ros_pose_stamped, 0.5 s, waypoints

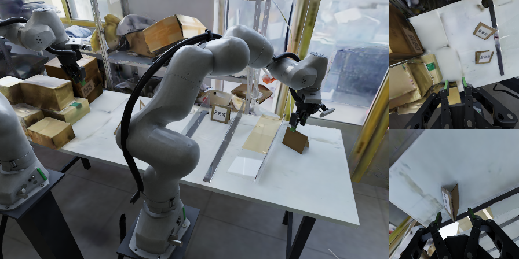R 573 -734 107, -1 1 -100, -84 54 1, 75. L 420 307 263, 21 -3 -98, -18 -98 0, 40. Camera -494 -577 775, 78 25 -57, 31 -95 0
right_pose: {position: {x: 0.5730, y: -0.7337, z: 0.1073}, orientation: {x: 0.481, y: -0.877, z: -0.004, w: 0.001}}
right_gripper: {position: 0.0754}
left_pose: {position: {x: 0.4204, y: 0.3074, z: 0.2627}, orientation: {x: 0.990, y: -0.089, z: 0.106, w: 0.007}}
left_gripper: {position: 0.0403}

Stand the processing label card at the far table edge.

right_pose: {position: {x: 0.5792, y: -0.7396, z: 0.0506}, orientation: {x: 0.471, y: -0.882, z: -0.003, w: -0.002}}
right_gripper: {position: 0.0349}
left_pose: {position: {x: 0.4204, y: 0.3073, z: 0.2627}, orientation: {x: 0.990, y: -0.089, z: 0.106, w: 0.007}}
left_gripper: {position: 0.0405}
